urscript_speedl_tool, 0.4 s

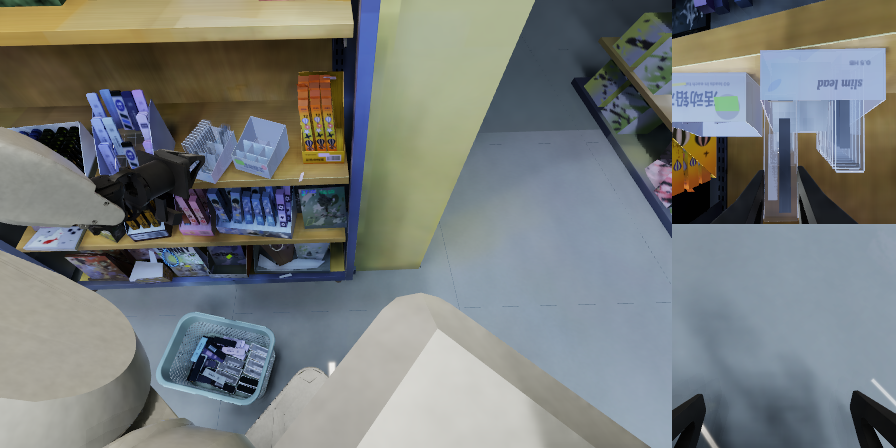R 553 1104 11, 55 63 55, 78 -13 -62, 89. L -284 496 469, 34 43 83, -93 0 38, 20. Base. Head 40 58. Camera 1156, 0 84 54, 100 0 0

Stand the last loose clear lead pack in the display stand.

speedl(in_tool([0.000, 0.000, 0.000, 0.00, 0.00, 0.00]), a=5) # right
rq_move(3) # right
speedl(in_tool([0.026, -0.001, 0.002, 0.00, 0.00, 0.00]), a=5) # left
rq_move(232) # left
set_base([0.000, 0.000, 0.000])
set_head([0.00, 0.00])
